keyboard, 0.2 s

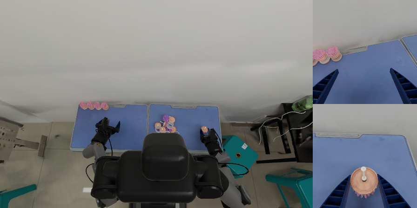R 369 1296 278, -9 55 83, 100 4 9, 50. L -330 1181 320, 19 56 81, 97 1 -23, 102. Camera 1364, -1 93 36, 100 1 0

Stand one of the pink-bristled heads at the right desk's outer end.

R> d16 f3 w1 i8 l1 x42
